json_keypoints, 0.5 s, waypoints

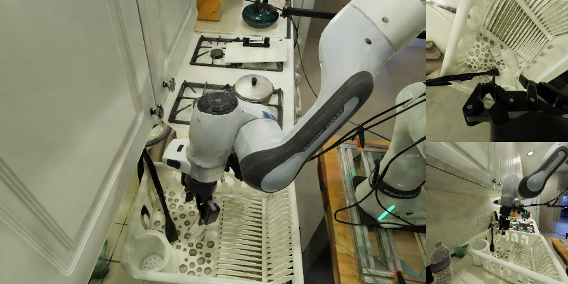R 541 203 174, 14 10 -99, -61 80 0, 66. Camera 447 557 852, 9 -65 -75, -99 -14 0
{"arm": {"points": [524.9, 191.4, 292.6, 567.5, 169.1, 174.6, 515.4, 237.5, 174.1]}}

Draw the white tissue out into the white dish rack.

{"arm": {"points": [483.3, 112.4, 352.4, 524.4, 77.8, 234.3, 480.8, 166.2, 234.4]}}
